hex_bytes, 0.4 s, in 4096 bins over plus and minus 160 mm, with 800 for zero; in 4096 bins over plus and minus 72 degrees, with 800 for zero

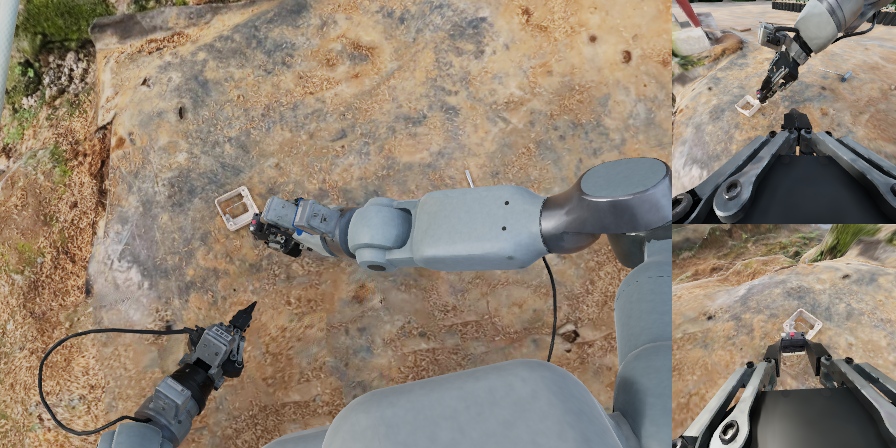R -126 1371 295, -64 74 21, 29 -2 96, 33. L -127 1288 149, 47 48 74, 84 0 -54, 0. Camera 1447, 0 98 21, 100 0 0

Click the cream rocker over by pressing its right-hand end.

937927A067F1A0E806CDC800800800800800800FFF
